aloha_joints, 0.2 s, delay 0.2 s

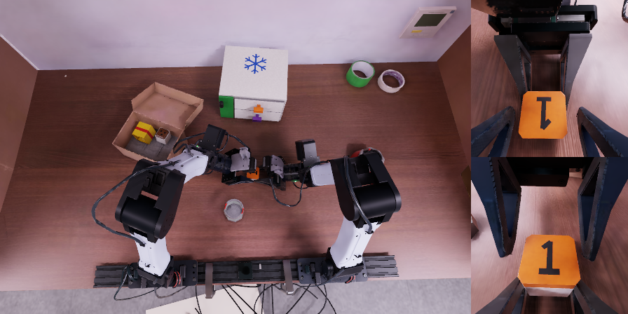R joints 9 115 41 13 -62 -58, 300 -47 16, 8 91 -41, 100 -9 -1, 40. L joints -24 114 59 -13 51 62, 301 -20 43, -9 -81 -58, -99 10 1, 57. Camera 29 34 894, 36 -1 -93, -2 -100 0
[-0.415, 1.981, 1.025, -0.235, 0.889, 1.086, 0.61, 0.149, 2.015, 0.709, 0.233, -1.082, -1.013, 0.42]

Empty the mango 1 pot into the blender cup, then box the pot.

[-0.415, 1.981, 1.020, -0.223, 0.892, 1.081, 0.27, 0.153, 2.040, 0.692, 0.216, -1.005, -1.004, 0.21]
